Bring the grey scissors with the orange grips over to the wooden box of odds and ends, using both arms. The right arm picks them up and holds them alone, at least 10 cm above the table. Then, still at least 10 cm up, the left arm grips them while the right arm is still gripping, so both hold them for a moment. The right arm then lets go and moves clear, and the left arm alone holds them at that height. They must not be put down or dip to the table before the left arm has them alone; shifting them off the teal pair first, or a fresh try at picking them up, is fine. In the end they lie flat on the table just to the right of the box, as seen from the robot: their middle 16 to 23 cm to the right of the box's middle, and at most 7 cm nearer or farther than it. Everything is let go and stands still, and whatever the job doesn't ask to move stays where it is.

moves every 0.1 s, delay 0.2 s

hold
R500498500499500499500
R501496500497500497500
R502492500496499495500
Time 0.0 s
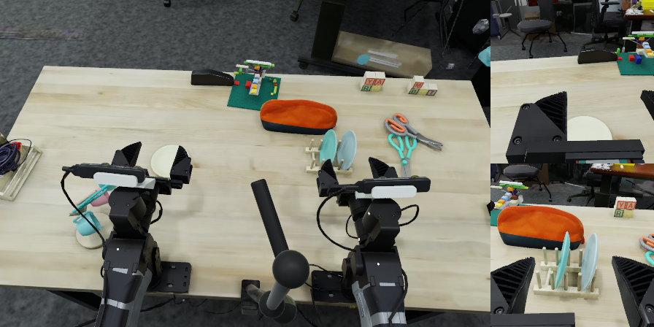C558 R564679358495510599600495506094 L448676368509505599599505491093

R502485500495499493500
R502475501496498492500
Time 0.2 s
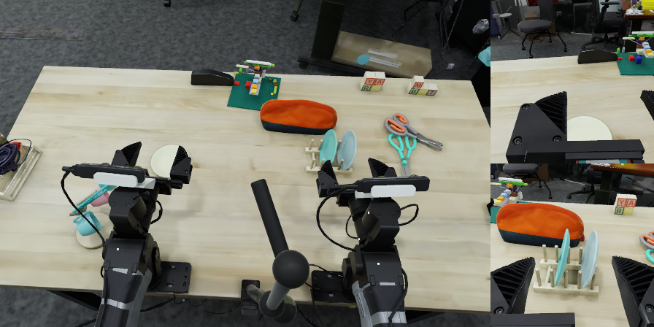C558 R564681358495513599600494506094 L448676368509505599599505491093

R502472502495497491500
R503471504493497489500
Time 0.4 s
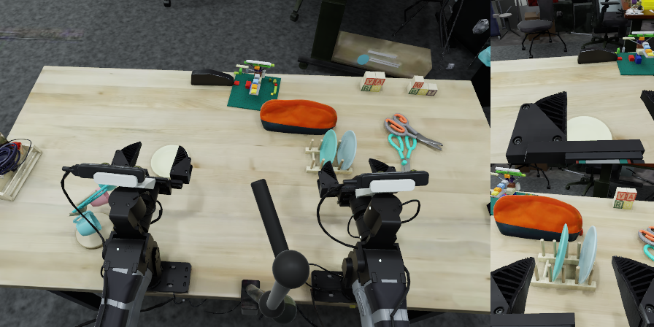C558 R564680358495518598599492507094 L448676368509505599599505491093

R503470507492495488500
R504468511492494488500
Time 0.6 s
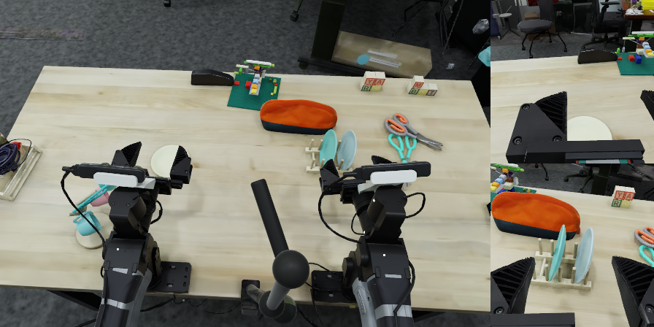C558 R565677359495524597599488508094 L448676368509505599599505491093

R505468514491493488500
R504469517491492488500
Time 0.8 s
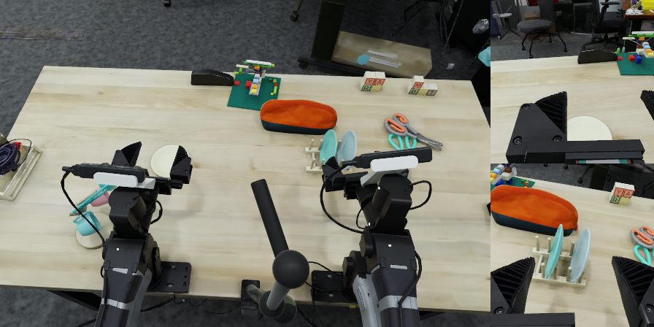C558 R566674360496531595598484510094 L448676368509505599599505491093

R506469521491491488500
R508470525490490488500
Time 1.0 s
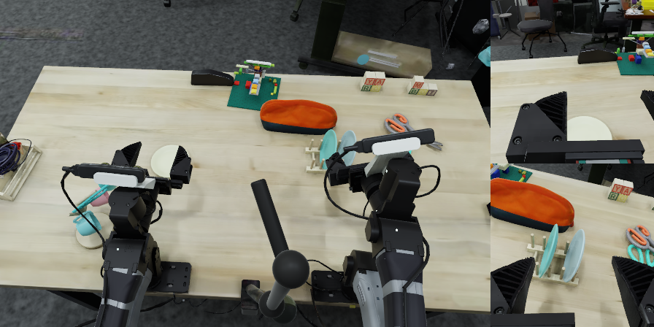C558 R568671362495539592597480513094 L448676368509505599599505491093

R511472529490489489500
R514473532491488490500
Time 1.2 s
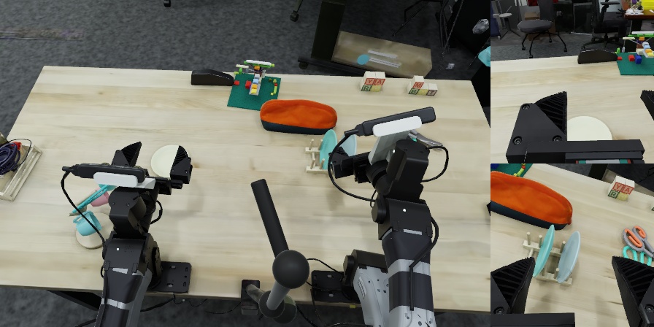C558 R569668365494547588596477518094 L448676368509505599599505491093

R517476535491487492500
R519480538492486493500
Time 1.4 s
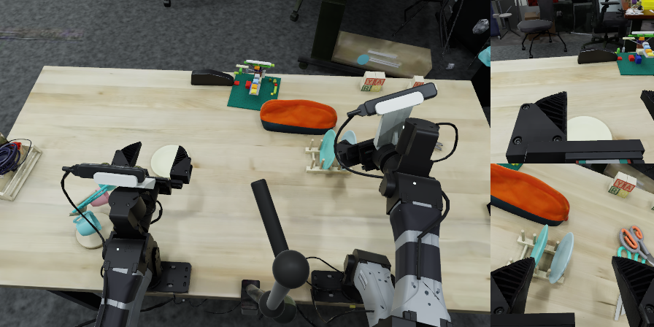C558 R571666368494553585594475523094 L448676368509505599599505491093

R522484540493485495500
R524488541494484496500
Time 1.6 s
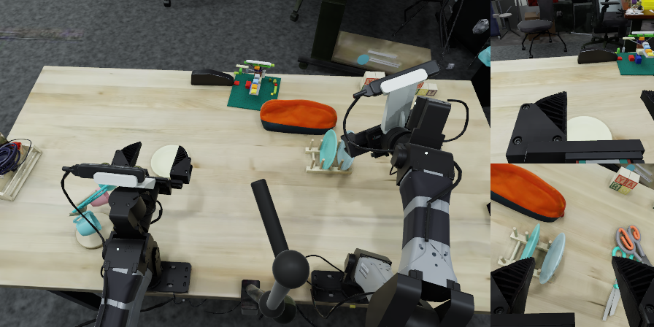C558 R575664373492561579592475529094 L448676368509505599599505491093

R527493541494484497500
R530499541495484499500
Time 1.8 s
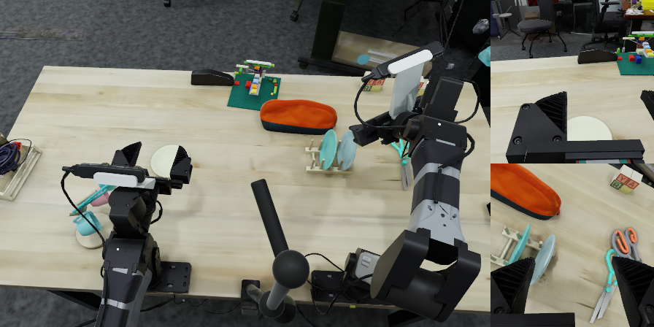C558 R581663381488569572590477537094 L448676368509505599599505491093

R533504540497485501500
R535510538498485502500
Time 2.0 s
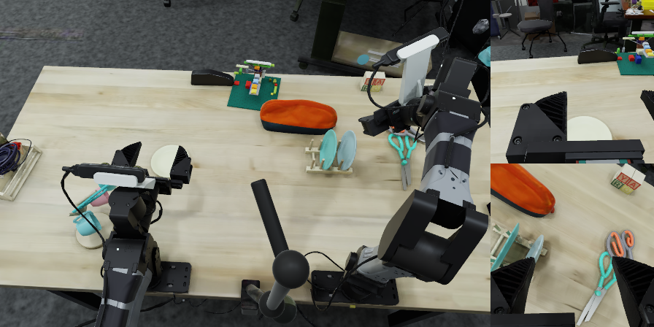C558 R587664387484574566587480544094 L448676368509505599599505491093

R536515534499485503500
R536518532501486504500
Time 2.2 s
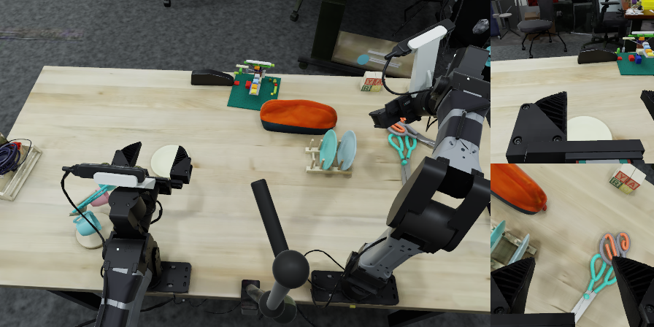C558 R593667393479577561585484550094 L448676368509505599599505491093

R537521528502487505500
R535524525503488506500
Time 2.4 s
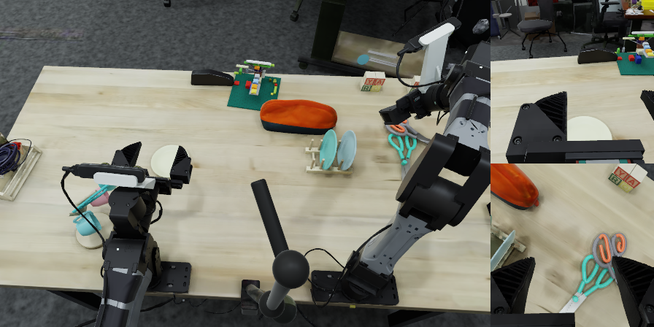C558 R600671398474578556583488555094 L448676368509505599599505491093

R534526521504488507500
R532528517504489507500
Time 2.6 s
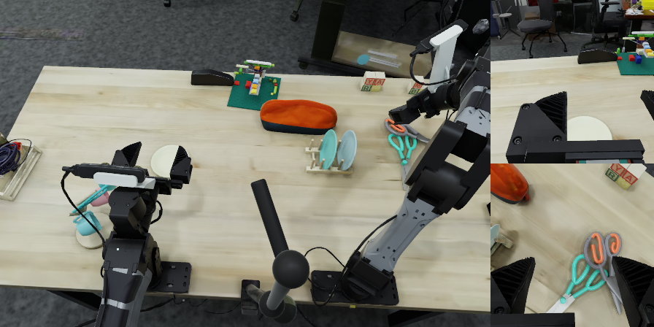C558 R605675401470579554581491558094 L448676368509505599599505491093

R530528514505491507500
R528527512506492507500
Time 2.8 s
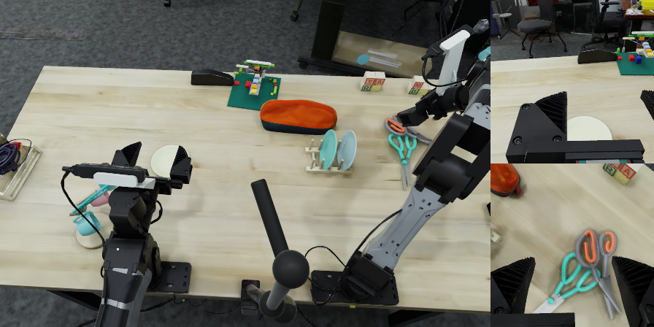C558 R613682404464578551578496562094 L448676368509505599599505491093

R524525509507493507500
R522524507507494507500
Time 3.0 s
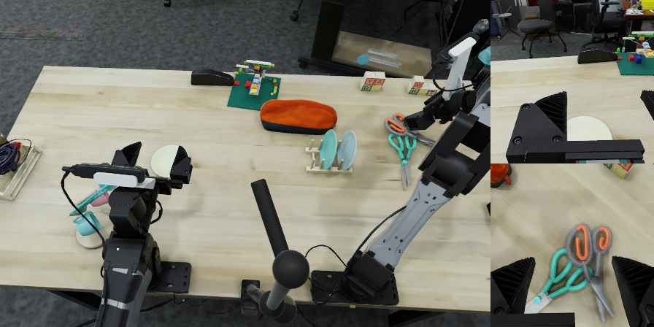C558 R619688405460577549576498565093 L448676368509505599599505491093

R518522505507495507500
R516519504507496506500
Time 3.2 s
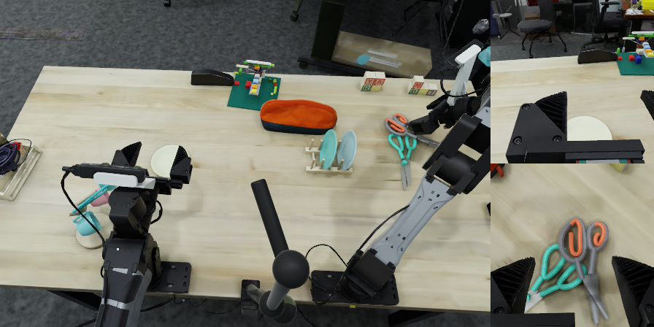C558 R623694406456575549574500567093 L448676368509505599599505491093

R512515503506496505500
R509510503505497505500
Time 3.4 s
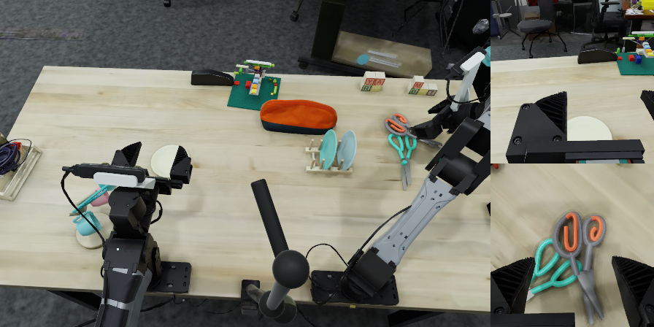C558 R626698406453573549573501568093 L448676368509505599599505491093

R506506504505498504500
R503502504505499503500
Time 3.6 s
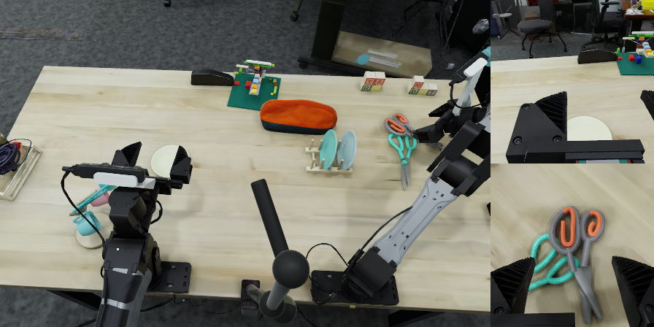C558 R628701405451572549572502569093 L448676368509505599599505491093

R501500503504499503500
R501500503503499503500
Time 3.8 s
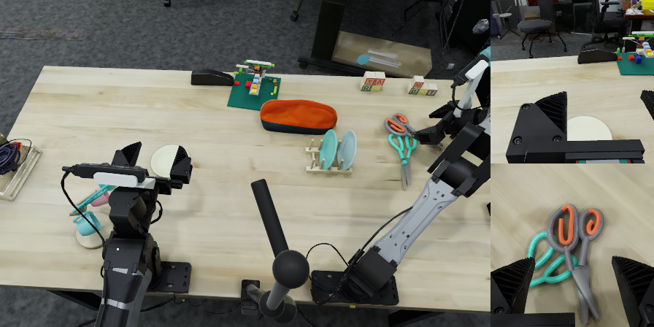C558 R629702405450571549571502570093 L448676368509505599599505491093

R502500503503500502500
R502501503503500503500
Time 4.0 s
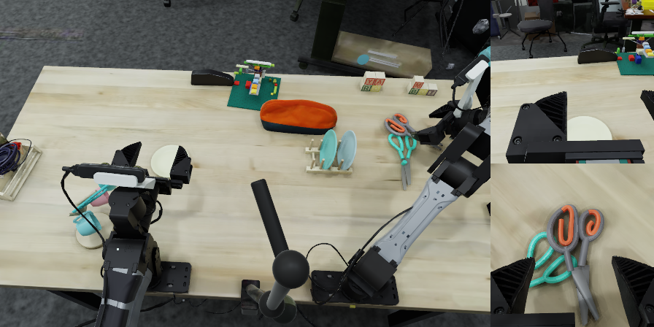C558 R629702405450571549571501570093 L448676368509505599599505491093

R501502501502500503500
R501503501
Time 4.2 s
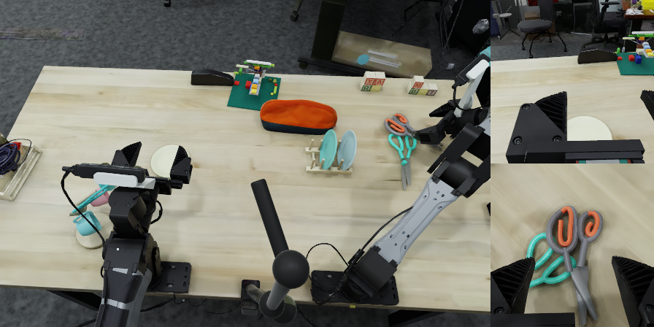C558 R629701406450571550571501571093 L448676368509505599599505491093

hold
R500498501
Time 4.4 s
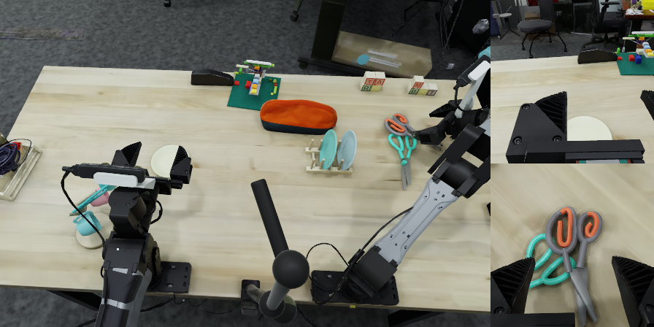C558 R629702406449569551571501570093 L448676368509505599599505491093

R500497501
R500498501
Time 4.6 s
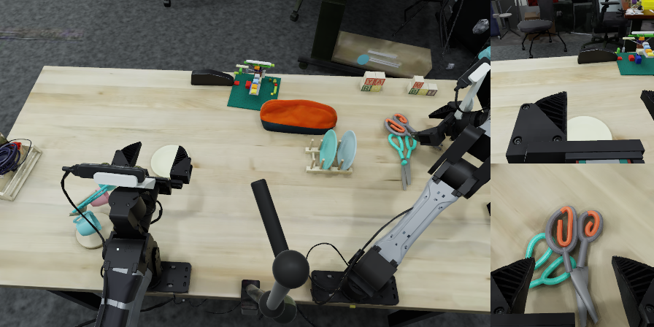C558 R629703406448569551571502570093 L448676368509505599599505491093

hold
hold
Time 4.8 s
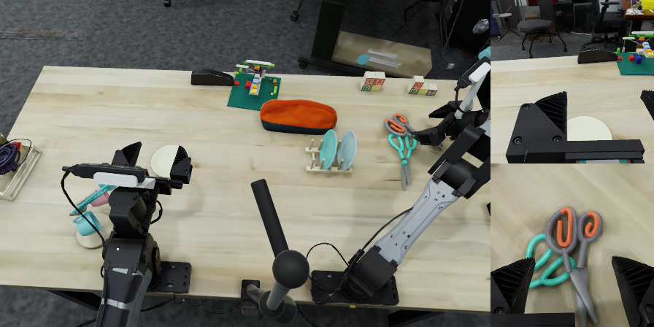C558 R629702406448568551571501570093 L448676368509505599599505491093

hold
hold
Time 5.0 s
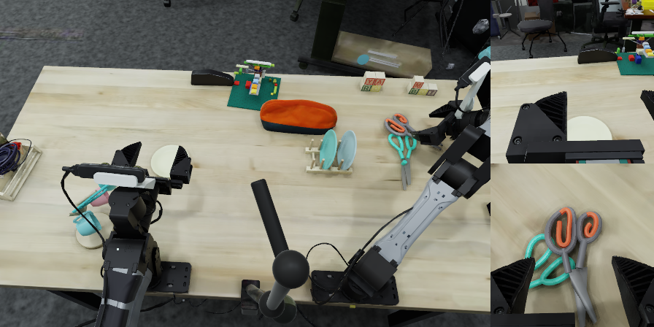C558 R629702406448568551571501570093 L448676368509505599599505491093

R500505500500501500480
R501511500500502500480
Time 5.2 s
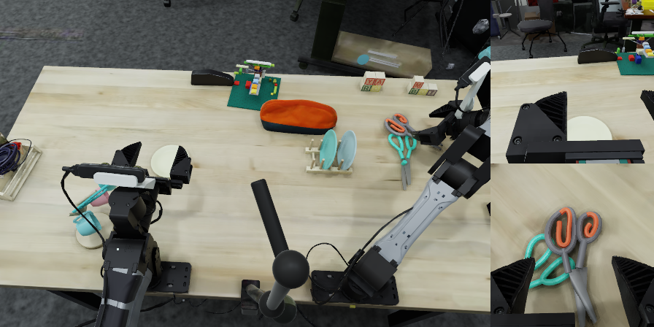C558 R629702406448568551571501570093 L448676368509505599599505491093

R500521498498504501466
R499521496497505502475
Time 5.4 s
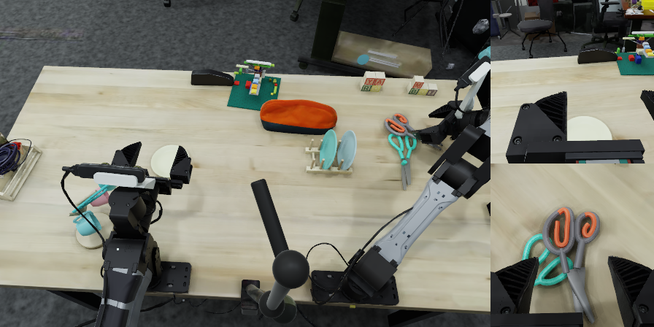C558 R630703407449568552571499570079 L448676368509505599599505491093

R498510495498505501487
R499502496499503500500
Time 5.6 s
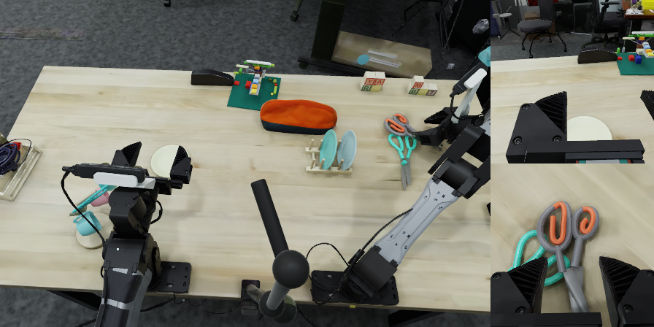C558 R630709407449568553572500570057 L448676368509505599599505491093

R499496497
R501494498
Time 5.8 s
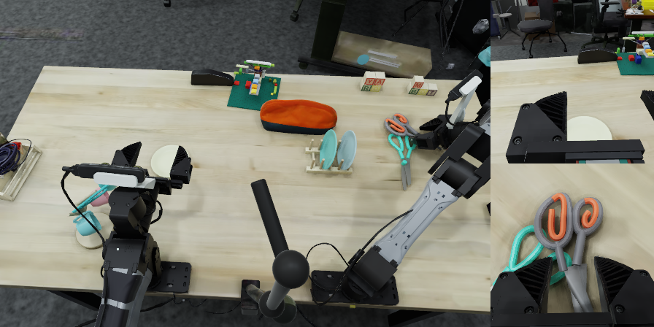C558 R630714407449568552573502569050 L448676368509505599599505491093

R500497497
R500497497
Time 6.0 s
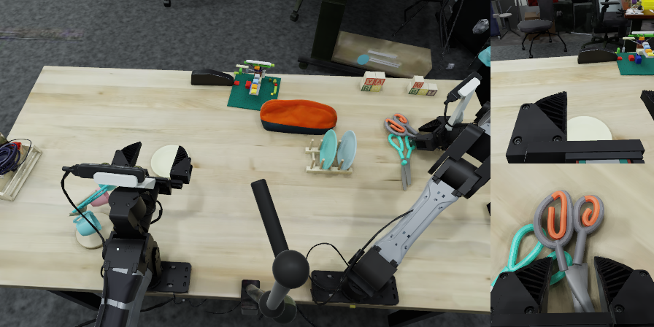C558 R630715407449568553573501568050 L448676368509505599599505491093

R499499496
R498501496
